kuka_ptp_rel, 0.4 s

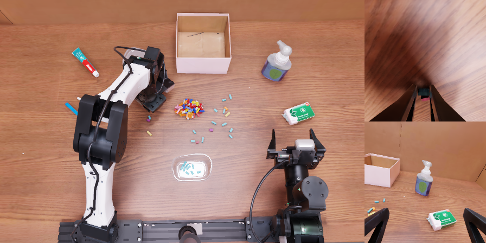R joints -3 1 0 -5 2 -12, 242 -269 178, 99 -9 -10, -7 -98 21, 91. L joints -16 131 96 -58 0 27, 401 136 13, -3 1 -100, -68 -73 1, 17. Camera 24 31 909, 34 0 -94, -2 -100 0

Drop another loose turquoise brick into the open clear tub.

L: PTP_REL {A1 0.18, A2 0.15, A3 0.22, A4 -0.11, A5 0.17, A6 -0.04}
L: GRIP(6.0)
